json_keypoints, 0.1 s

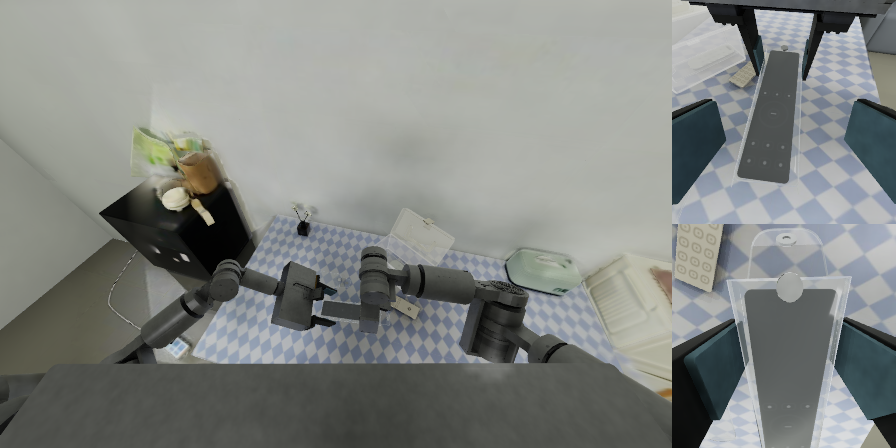R 333 -93 106, 0 -6 -100, -99 15 -1, 55. L 335 18 146, -4 -80 -60, -100 4 1, 80. Base. Camera 72 -3 764, 68 0 -73, 0 -100 -1
{"right": {"points": [332.7, -85.6, 226.0, 369.7, -98.4, 106.6, 296.0, -87.3, 105.8]}, "left": {"points": [339.1, 113.9, 218.5, 284.5, 20.2, 146.8, 384.7, 16.1, 145.9]}, "base": [0.0, 0.0, 0.000]}

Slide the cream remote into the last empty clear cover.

{"right": {"points": [350.5, -104.0, 233.0, 383.8, -119.8, 114.4, 321.8, -105.9, 112.2]}, "left": {"points": [347.4, 131.2, 221.8, 292.2, 37.3, 150.2, 393.7, 33.2, 149.5]}}
